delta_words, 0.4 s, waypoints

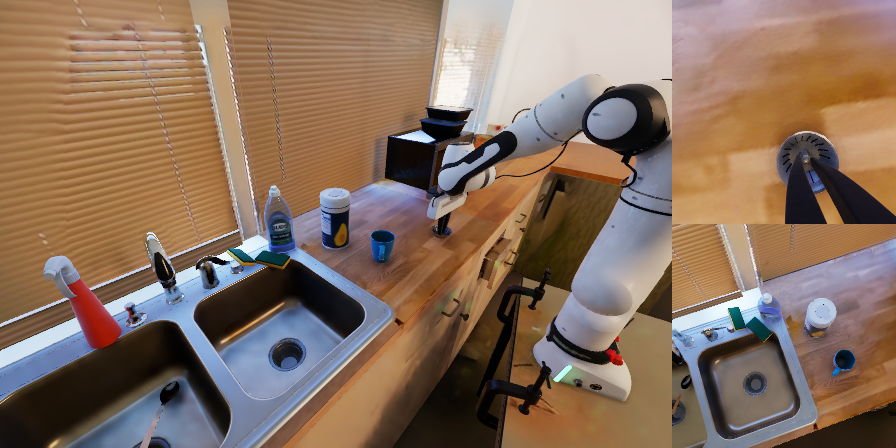R 404 572 946, -1 100 4, 76 -2 64, 12. Camera 855, 0 49 87, 100 1 0

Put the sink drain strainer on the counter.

R left 3 down 6 near 5 tipnear 1 tipleft 1 close 12
